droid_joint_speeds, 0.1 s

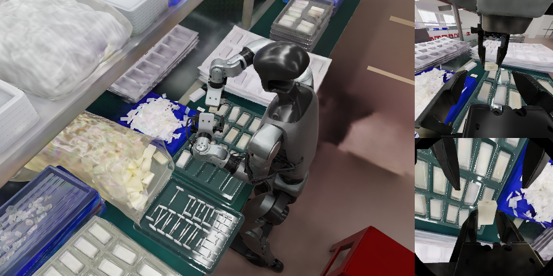R joints -98 -44 73 -8 16 48 73, 277 -33 122, -2 16 -99, 93 36 4, 28. L joints -17 -1 13 -24 10 25 -81, 260 18 132, 38 -92 -9, -93 -38 -2, 82. Camera -164 703 1070, 32 -51 -80, -84 -54 0

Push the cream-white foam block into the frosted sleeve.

[0.00, 0.00, 0.00, 0.00, 0.00, 0.00, 0.00, 1.00, 0.01, 0.01, 0.00, 0.01, -0.01, -0.02, 0.00, 0.00]
